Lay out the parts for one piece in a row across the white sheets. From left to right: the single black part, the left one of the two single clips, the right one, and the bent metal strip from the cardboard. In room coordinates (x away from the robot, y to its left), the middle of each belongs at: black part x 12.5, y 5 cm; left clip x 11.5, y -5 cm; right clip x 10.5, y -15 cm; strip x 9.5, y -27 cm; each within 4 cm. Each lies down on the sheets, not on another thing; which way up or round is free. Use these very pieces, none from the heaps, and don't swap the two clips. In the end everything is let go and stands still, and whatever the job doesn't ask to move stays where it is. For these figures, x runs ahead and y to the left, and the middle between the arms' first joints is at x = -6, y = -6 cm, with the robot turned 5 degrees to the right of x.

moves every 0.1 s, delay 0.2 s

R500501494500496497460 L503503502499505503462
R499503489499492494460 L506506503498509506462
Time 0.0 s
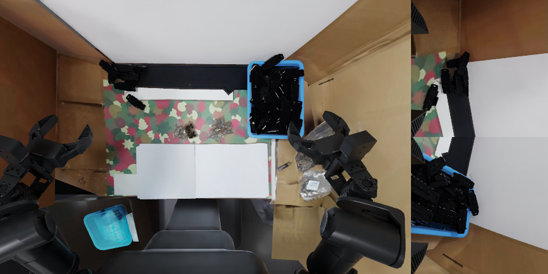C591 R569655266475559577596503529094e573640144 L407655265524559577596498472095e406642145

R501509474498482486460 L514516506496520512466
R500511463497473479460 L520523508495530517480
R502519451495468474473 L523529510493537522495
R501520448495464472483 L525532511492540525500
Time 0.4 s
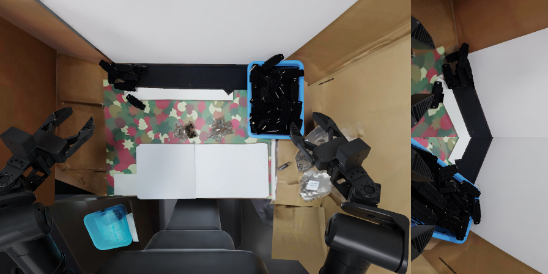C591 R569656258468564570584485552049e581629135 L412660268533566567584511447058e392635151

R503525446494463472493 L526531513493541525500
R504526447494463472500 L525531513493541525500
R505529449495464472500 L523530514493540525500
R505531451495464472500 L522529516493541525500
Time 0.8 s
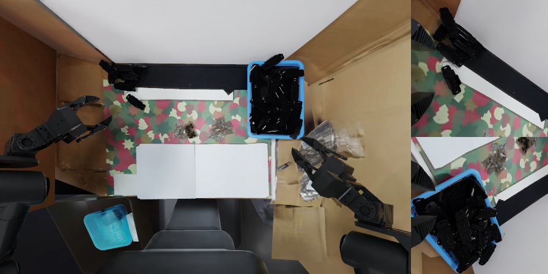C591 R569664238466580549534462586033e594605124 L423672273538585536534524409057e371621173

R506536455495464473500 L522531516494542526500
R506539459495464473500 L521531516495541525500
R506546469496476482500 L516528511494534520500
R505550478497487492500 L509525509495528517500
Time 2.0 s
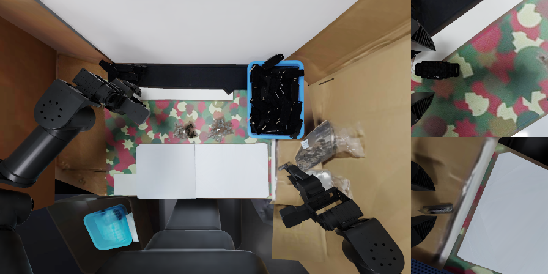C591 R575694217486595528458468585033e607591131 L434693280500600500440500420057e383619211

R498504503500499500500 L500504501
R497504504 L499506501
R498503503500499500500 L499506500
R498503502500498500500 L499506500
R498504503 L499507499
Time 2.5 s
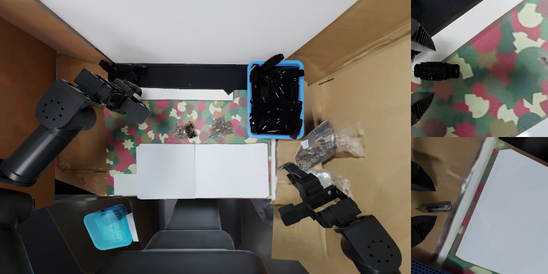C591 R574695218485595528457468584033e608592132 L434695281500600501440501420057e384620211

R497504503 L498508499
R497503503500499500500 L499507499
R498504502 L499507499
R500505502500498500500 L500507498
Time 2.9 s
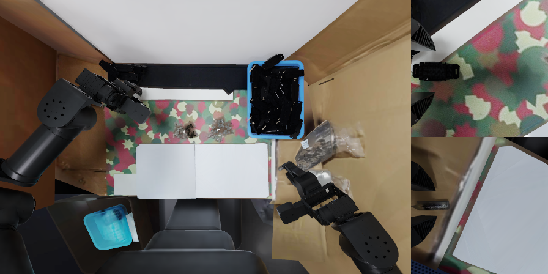C591 R572696219485595528455468584033e609593134 L434697281500600501440501420057e384620211

R500506501 L499508498
R499504501 L500506498e500498502
R499504500 L499505498e499497502
R500503501 L498504500
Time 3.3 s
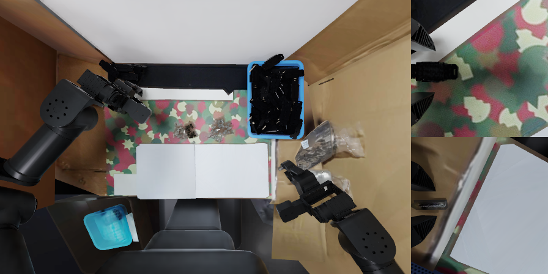C591 R572698220484595527454468583033e610593136 L434699281500600501440501420057e385620211

R500504501 L499504501
R500504501 L499504500
R500500500 L500500500
R500500500 L500500500
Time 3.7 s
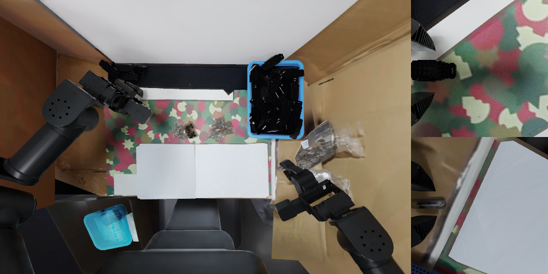C591 R572698221484595528454468582033e610594137 L434700281500600501440500420057e385620212

hold
hold
R500499500501500500467 L500500500500500500460
R500499500501500500467 L500499500500500500460
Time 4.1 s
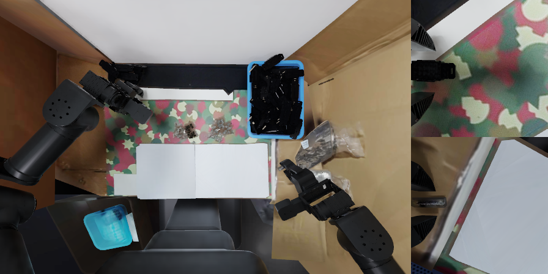C591 R572698221484595528454468583033e610594137 L434700281500600500440500420057e385620212

R500499499500500500477 L500499500500500500462
R499499499500500500489 L500499500500500500480
R499500500500500500489 L500500500500500500484
R500500500500500500489 L500500500500500500484
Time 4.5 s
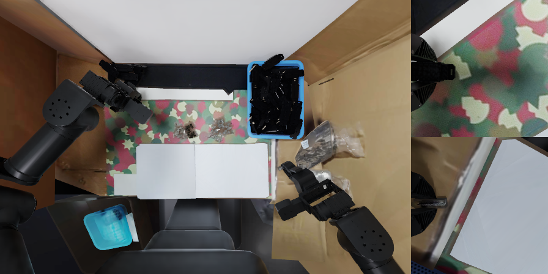C591 R572698221484595528454468583012e610594137 L434700281500600500440500420027e385620212

L500500500500500500484
hold
R497499499 L500491499
R494498499 L501482497
R485495497 L507474480
R478492497 L514472461
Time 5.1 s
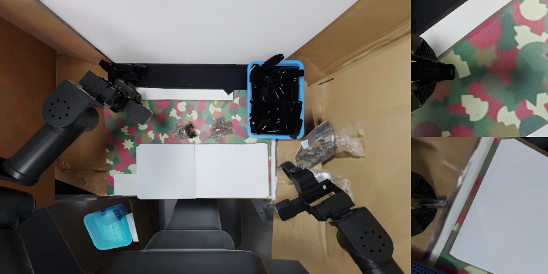C591 R571698221485595528454468583012e610594137 L434697280500600500440500420027e383620210

R468487496502499502490 L521485442500502499490
R463485496504499503490 L523496435500503499490
R458489493504500503490 L523502429499503500490
R456494493504500503490 L524502429499503500490
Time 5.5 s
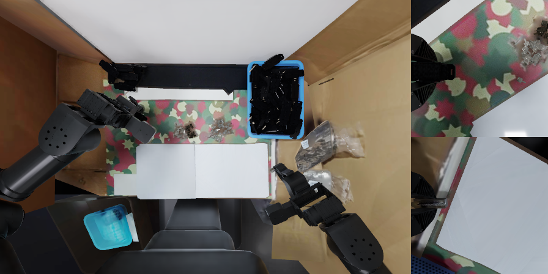C591 R561693219483594531453465581012e608596134 L441689261500600502440501420027e378619203

R457498494504500504490 L524502429498503499490
R460502494504500504490 L524503428498503499490
R469507496502500502490 L522507431498502500490
R476510497 L524511432497502499490e508517484
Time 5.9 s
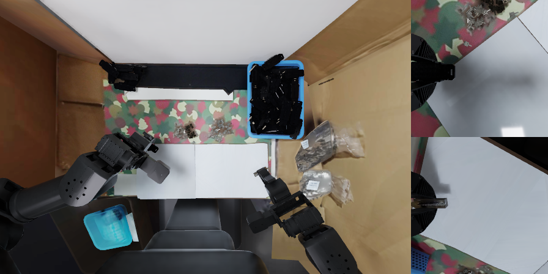C591 R545693216480591536455459579012e604601131 L450689236499600503438502422027e377623195

R487512499 L517519450e507513489
R493512499 L510525467
R498510500 L503522485
R499507501 L501517492
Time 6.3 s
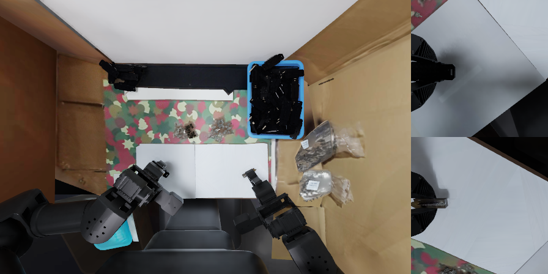C591 R539697215480591536455458579012e600607130 L458696217500600501436501423027e379628189

R499503501500500500521 L500508497500500500522
R499500501500500500521 L500503497500500500522
R500500500500500500518 L500501498500500500519
R500500500501500500507 L500501498499500500508e500498504
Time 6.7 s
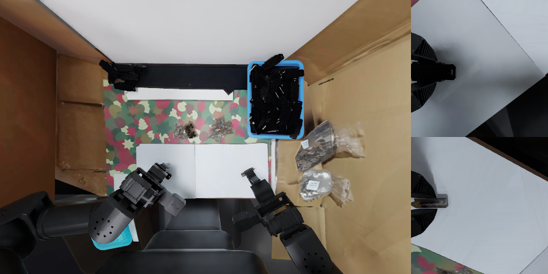C591 R538699215480591536455458579025e599608130 L458699216500600501436501423041e380629188

L500501498e500498504
hold
hold
hold
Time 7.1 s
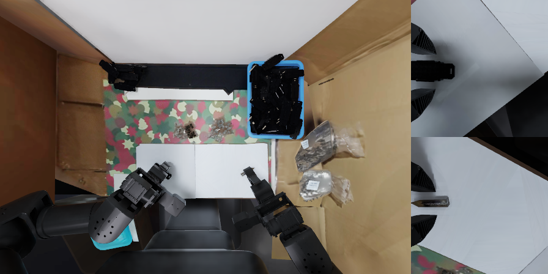C591 R538698215480591537455458579031e599608130 L458700215500600500436500423048e380629189

R500493499 L500492499
R501485500 L500484499
R514472506497505505500 L504475515501504500500
R526465510495510509500 L507469529501507500500
R544467519493517513500 L512478551502515499482
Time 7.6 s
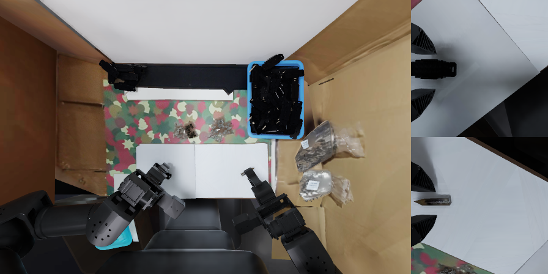C591 R539693214477591534460459582031e601604130 L458695215500600499435499424048e380628192

R552474521489523518500 L515491563501523499482
R555479523489522516500 L510506563502522500486e511482543
R550482522491519513500 L508513555503518500495e513485536
R533488516495513509500 L503516532501513501500
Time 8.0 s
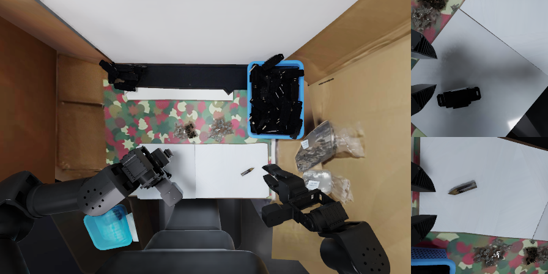C591 R556682221464589527493469595031e604596129 L463690236502600499416501445032e382624204

R522492512498508505500 L502513518500508501500
R509496505499503502500 L500508506500504501500
R504498504 L500502503
R500499502
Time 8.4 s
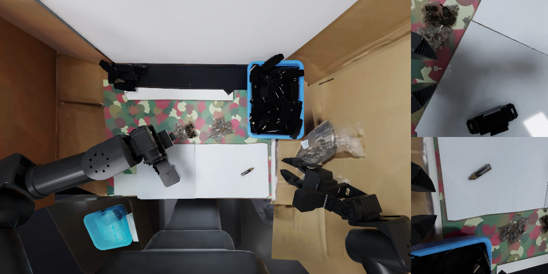C591 R565679225460588526508475596031e604597129 L464696245500600500410500457031e385621211

R500499502
hold
hold
hold
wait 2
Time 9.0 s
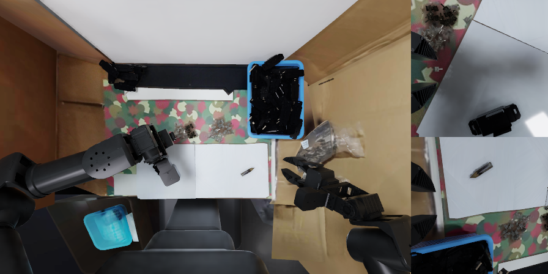C591 R565679226460588527508474596031e604597129 L464696245500600500410500457031e385621212

L501503499500500500493
L502505498500500500493
L502506498500499500494
L502505498
L501506498
L500507499
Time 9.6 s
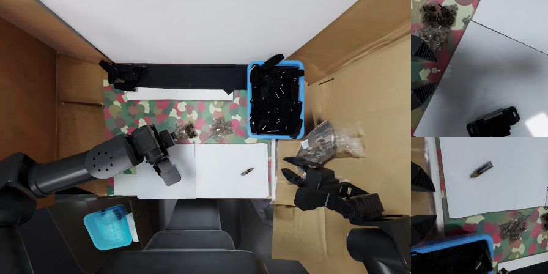C591 R565679226460588527508474596031e604597129 L465697245500600501410501457025e386621212

L499507499
L500505499
L500504498
L500504498e500497503
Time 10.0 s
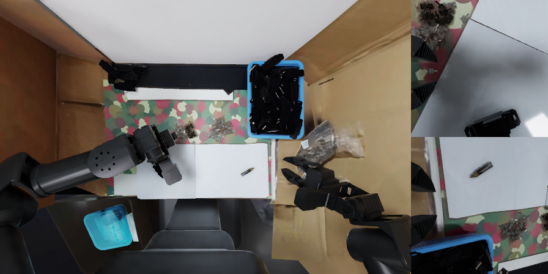C591 R565679226460588527508474596031e604597129 L465699245500600501410501457024e386622212

L500505499e500497503
L499503501
L499503501
L500503500
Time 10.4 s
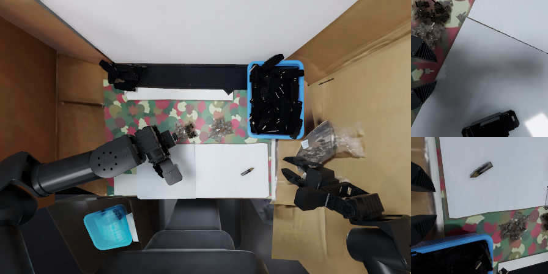C591 R565679226460588527508474596031e604597129 L465701244500600500410500457024e386622212

L500504500
L500504500
L500504499
L500505499
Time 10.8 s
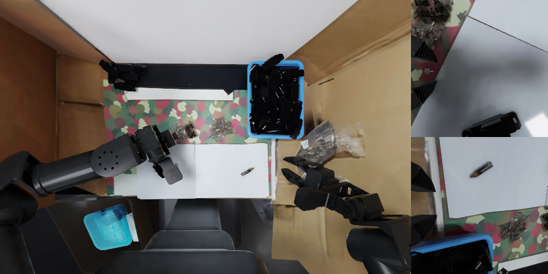C591 R565679226460588527508474596031e604597129 L465702245500600501410501457024e387622212

L500500500
L500500500
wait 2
L500500500500500500476
L500499500500500500476
L500500500500500500483
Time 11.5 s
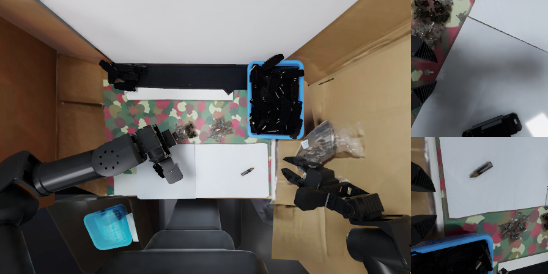C591 R565679226460588527508474596031e604597129 L465702245500600501410500457018e387622212

L499499500500500500495
L499499500500500500495
L500499500500500500495
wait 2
L501490497
L503481495
L515480476
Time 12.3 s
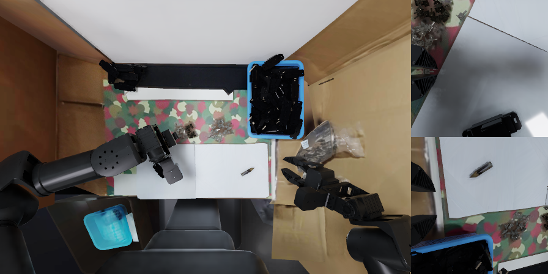C591 R565679226460588527508474596031e604597129 L465700244500600500410500457007e387622212

L526483457
L536493438
L536500435
L527511447
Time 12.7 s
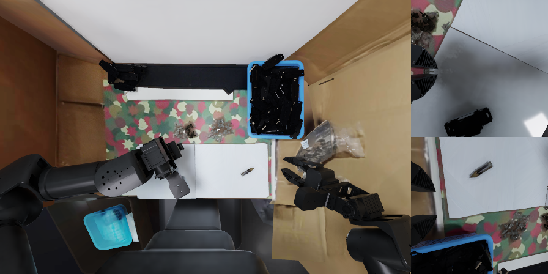C591 R565679226460588527508474596031e604597129 L474694231499600502410500456007e390626211

L519518461e517514496
L508519481e509505501
L503515493
L500507500500500500525
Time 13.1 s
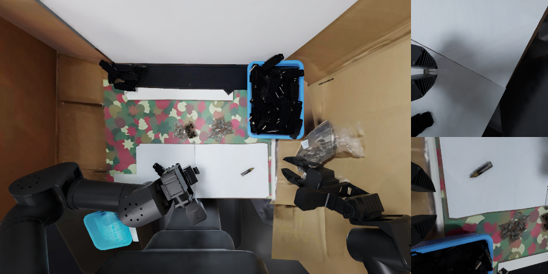C591 R565679226460588527508474596031e604597129 L483699215501600500410501457007e397633209

L500501499500500500525
L500500499500500500521
L500500499500500500508e500497505
Le500497505
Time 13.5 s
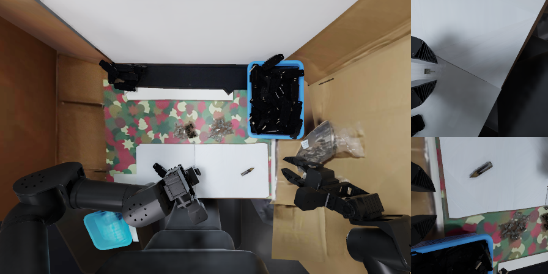C591 R565679226460588527508474596031e604597129 L483701215500600500410500457028e398633209

hold
hold
hold
L501491504
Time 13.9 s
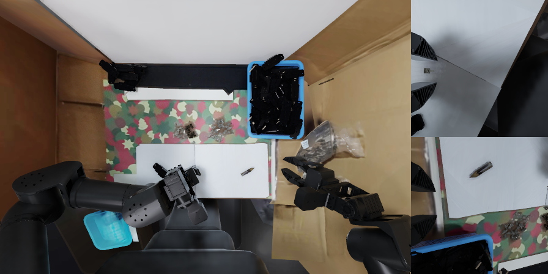C591 R565679226460588527508474596031e604597129 L483701215500600500410500457030e399632211

L502483508500499500500
L509486533501482499500
L515494553500466499500
L514500555500463500500e530503515
L512502548500466500500e531499518
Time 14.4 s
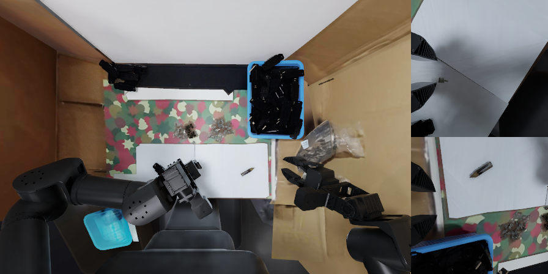C591 R565679226460588527508474596031e604597129 L486696227501600501422501437030e403632213

L508501535501477501500
L504501522500486501500
L501501510500494500500
L500500505e501495506
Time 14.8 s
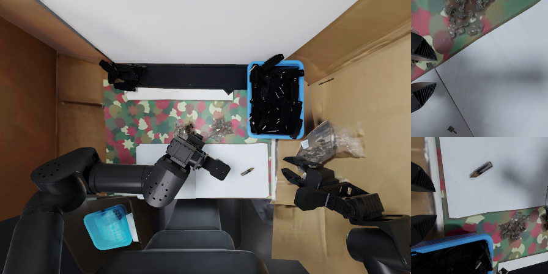C591 R565679226460588527508474596031e604597129 L489697241500600500449500414030e411633218

Le500495506
L498500502
hold
hold
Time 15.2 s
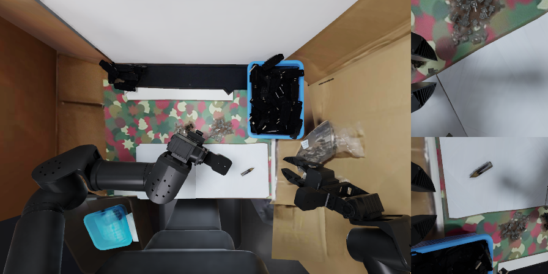C591 R565679226460588527508474596031e604597129 L489697242501600501450501413030e412632219

hold
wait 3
L501506499500500500492
L502512497500500500492
L502514496499500501493
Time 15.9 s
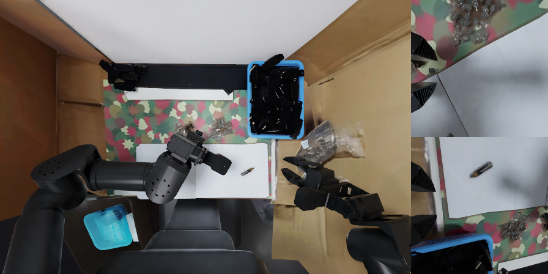C591 R565679226460588527508474596031e604597129 L489697242501600501451502413029e412632219

L501513496e504497505
L499508500e499493508
L495502504
L495501503501500500478
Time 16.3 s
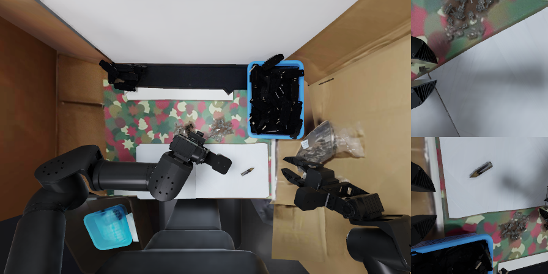C591 R565679226460588527508474596031e604597129 L490702241501600500451500413022e413632219

L497501501500500500478
L499501500500500500486
L499501500500500501494
L499502500500500501494
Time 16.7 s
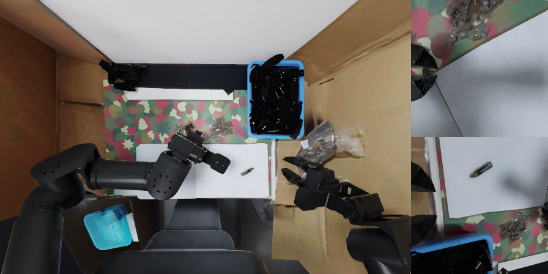C591 R565679226460588527508474596031e604597129 L489702242501600501450501413007e412631220

L499502500500500500494
hold
hold
hold
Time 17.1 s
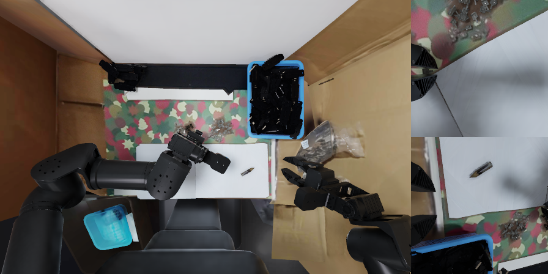C591 R565679226460588527508474596031e604597129 L489702242501600501450501413007e412631220

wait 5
L500494498
L501487497
L512480485500510500494
L521478472500521500494e511483521
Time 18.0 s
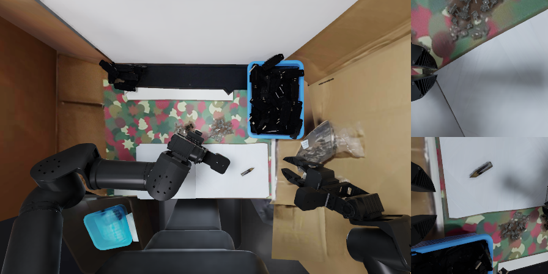C591 R565679226460588527508474596031e604597129 L488700241500600500451500413007e413630222

L529486460500533499494e515482522
L530494459502541499494
L528501457501535500494
L528503458500527501494
